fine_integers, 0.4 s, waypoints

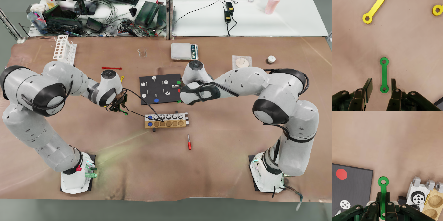R 385 -71 84, 3 10 -99, -96 -28 -6, 9. L 345 313 52, 1 0 -100, 83 -56 0, 35. Camera -300 28 1286, 45 0 -89, 0 -100 0
38464,-7116,8416,-24407,18173,585,889,34500,31275,5191,27752,14674,81,3483

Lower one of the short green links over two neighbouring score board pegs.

43897,7498,9545,-18674,23505,853,23,34530,31257,5202,27750,14645,89,3541
